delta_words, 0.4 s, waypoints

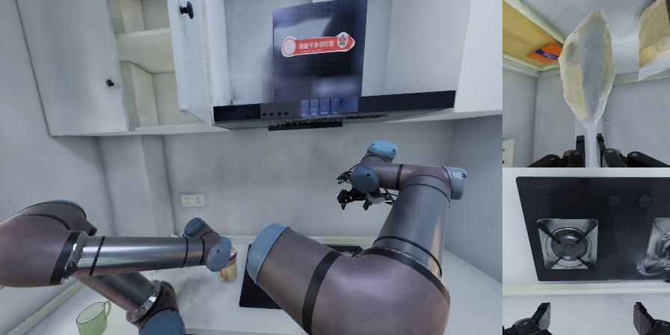R 436 318 678, 3 87 49, -99 -2 11, 88. L -375 485 741, -81 24 54, -55 0 -83, 15. Camera 731, -1 17 99, 100 5 0

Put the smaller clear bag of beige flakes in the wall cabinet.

L right 7 up 141 away 46 tipnear 7 cw 9 tipright 9 close 14
